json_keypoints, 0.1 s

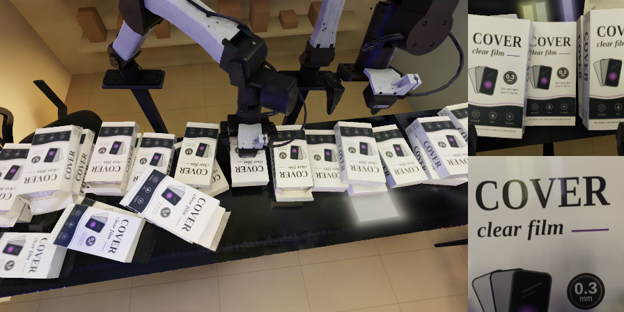R 319 88 71, 36 0 -93, 6 -100 2, 92. L 287 319 201, 37 1 -93, 1 -100 0, 98. Camera 604 51 583, -45 0 -89, 0 100 1
{"right": {"points": [275.7, 87.6, 183.1, 316.0, 144.2, 70.3, 322.5, 32.1, 72.3]}, "left": {"points": [241.8, 318.8, 312.4, 287.3, 260.5, 201.0, 286.2, 378.3, 201.2]}}

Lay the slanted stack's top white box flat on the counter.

{"right": {"points": [277.2, 91.1, 155.0, 319.5, 146.1, 43.2, 324.6, 38.5, 44.1]}, "left": {"points": [243.0, 319.5, 310.0, 287.2, 260.4, 198.4, 286.2, 378.6, 198.0]}}
